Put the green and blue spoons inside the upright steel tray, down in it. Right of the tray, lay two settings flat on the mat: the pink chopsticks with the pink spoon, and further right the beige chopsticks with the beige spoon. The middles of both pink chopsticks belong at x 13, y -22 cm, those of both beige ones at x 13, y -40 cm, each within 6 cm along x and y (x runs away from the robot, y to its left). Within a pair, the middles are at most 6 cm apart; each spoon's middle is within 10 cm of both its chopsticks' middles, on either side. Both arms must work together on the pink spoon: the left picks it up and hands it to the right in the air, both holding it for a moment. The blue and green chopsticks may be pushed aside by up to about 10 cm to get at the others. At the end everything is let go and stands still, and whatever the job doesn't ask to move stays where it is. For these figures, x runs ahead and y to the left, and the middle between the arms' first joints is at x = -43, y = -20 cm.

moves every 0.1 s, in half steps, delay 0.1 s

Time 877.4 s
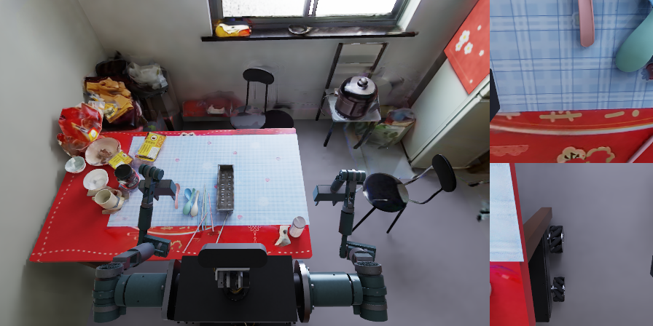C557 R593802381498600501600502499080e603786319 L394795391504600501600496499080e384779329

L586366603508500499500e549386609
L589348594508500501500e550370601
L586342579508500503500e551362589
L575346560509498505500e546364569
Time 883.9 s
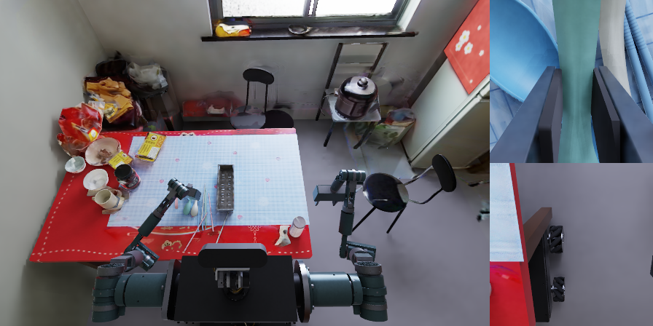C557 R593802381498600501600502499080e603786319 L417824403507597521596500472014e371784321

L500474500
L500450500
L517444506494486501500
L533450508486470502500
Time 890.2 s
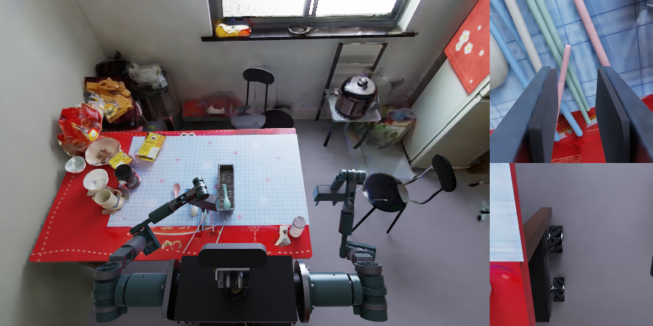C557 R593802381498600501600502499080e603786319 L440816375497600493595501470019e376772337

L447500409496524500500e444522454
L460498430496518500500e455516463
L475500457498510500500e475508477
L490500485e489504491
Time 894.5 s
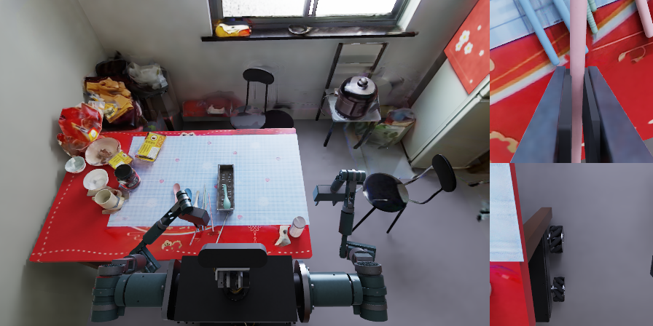C557 R593802381498600501600502499080e603786319 L435813359510599488595487471004e377787318

L570432544495470478500
L541460527498482486500
L513488509500496496500
hold
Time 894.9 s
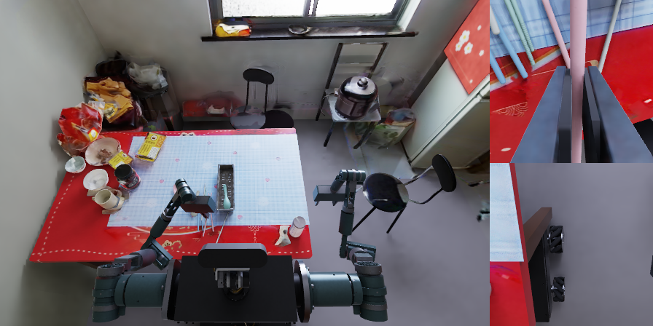C557 R593802381498600501600502499080e603786319 L446802366524596488596475487004e388785323

hold
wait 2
L504500504e502500502
L521504510500500498500e507494507
L543510519498502496500e514488518
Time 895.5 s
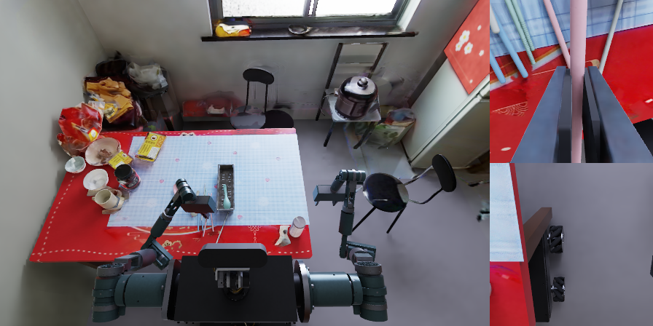C557 R593802381498600501600502499080e603786319 L447803367524596488596475487004e388785324

L562514529495502495500e523482527
L579516537495502493500e530474535
L589518540495502495500e535468540
L596522543495502495500e540462546
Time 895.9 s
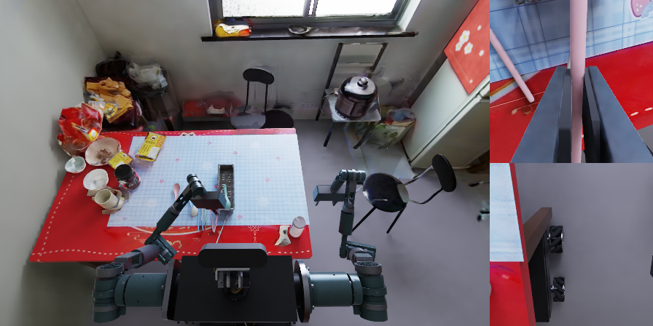C557 R593802381498600501600502499080e603786319 L461806373528595484595470487004e393781329

L600524545495500495500e544456545
L600526545496498496500e548452547
L596526547496496496500e547446545
L586528548498494498500e547444541
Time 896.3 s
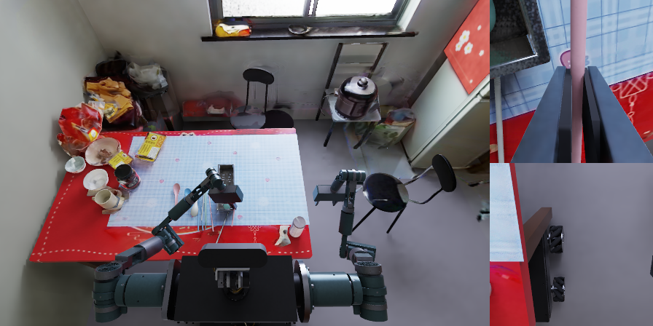C557 R593802381498600501600502499080e603786319 L482812383532593481593466489004e402772339

L574528548500494500500e547444537
L564526547500492500500e544444533
L552524548502490500500e539444528
L540522548504490502500e537450524
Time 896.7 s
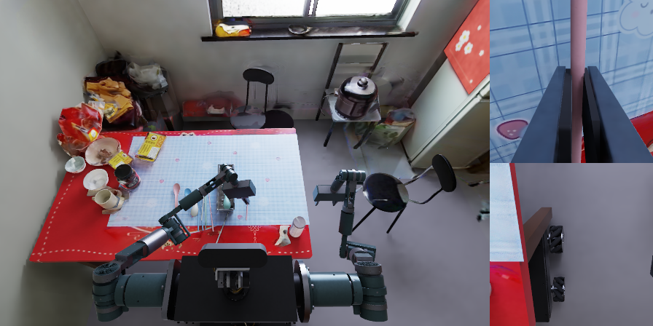C557 R593802381498600501600502499080e603786319 L498819393534592483593465495004e412761346

L529518543504492504500e532454518
L520512536504494504500e528462513
L511508527504494502500e517474508
L506504515e507486505
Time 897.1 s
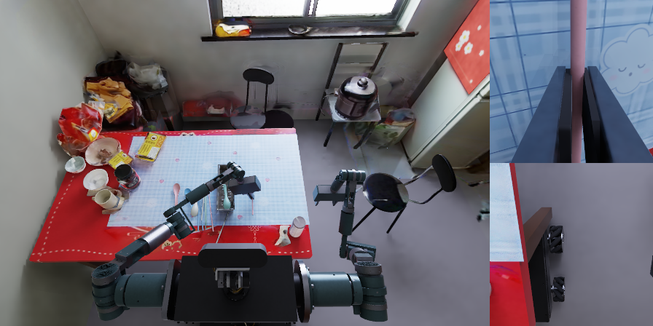C557 R593802381498600501600502499080e603786319 L503822401534593488594466500004e418752350

L501502506e502494502
hold
hold
hold
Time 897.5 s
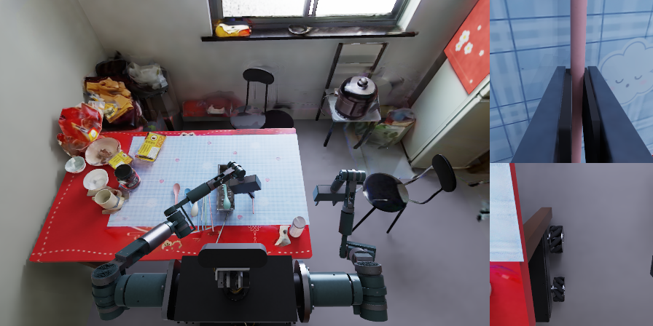C557 R593802381498600501600502499080e603786319 L504823403534593489594466501004e419750350

hold
L500510500
L500524500
L500528500
L500520498
L500512500
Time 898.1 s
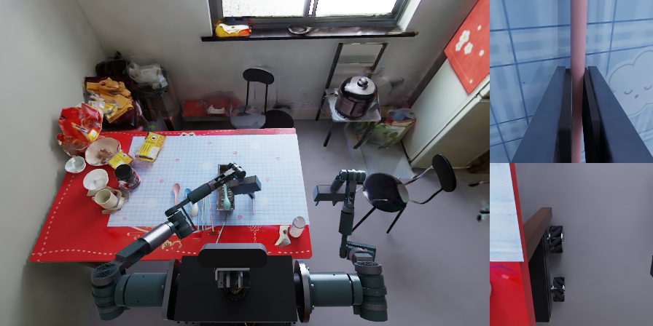C557 R593802381498600501600502499080e603786319 L504827403534593489594466501004e420751350

L500506500500500500512
L500502500500500500512
hold
hold
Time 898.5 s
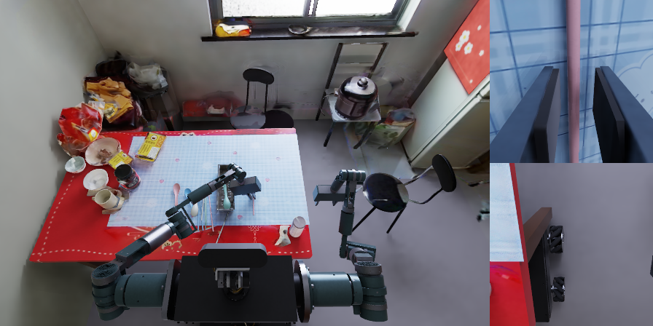C557 R593802381498600501600502499080e603786319 L504828403534593489594466500016e420751350

hold
hold
L500476500
L500450500
